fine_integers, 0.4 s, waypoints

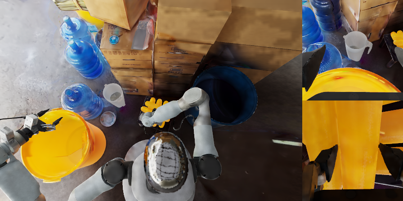R 379 11 262, 33 -16 -93, -83 41 -37, 58. L 296 566 725, 71 -41 -57, -50 -87 0, 92. Camera 77 39 1565, 31 0 -95, -3 -100 -1
37936,1087,26170,-15311,24635,-4729,5841,29552,56637,72469,25036,-6643,13031,9220

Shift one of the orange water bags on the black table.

37929,1027,26127,-15292,24652,-4750,1726,29552,56637,72469,25036,-6643,13031,9220
